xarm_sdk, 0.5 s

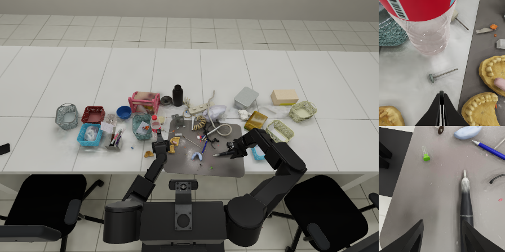R 440 -286 83, -9 50 -86, 99 17 0, 45. L 525 139 46, 59 9 -80, 15 -99 0, 5. Camera -140 4 1212, 57 -3 -82, -2 -100 3
right.set_servo_cartesian([439.9, -286.2, 83.2, 179.9, -30.3, 99.9])
right.set_gripper_position(383)
left.set_servo_cartesian([524.8, 138.8, 45.7, 179.7, -36.7, 9.0])
left.set_gripper_position(39)

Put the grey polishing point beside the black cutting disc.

right.set_servo_cartesian([439.9, -286.2, 83.1, 179.9, -30.3, 99.8])
right.set_gripper_position(389)
left.set_servo_cartesian([483.5, 79.0, 56.4, 179.6, -36.7, -7.2])
left.set_gripper_position(8)
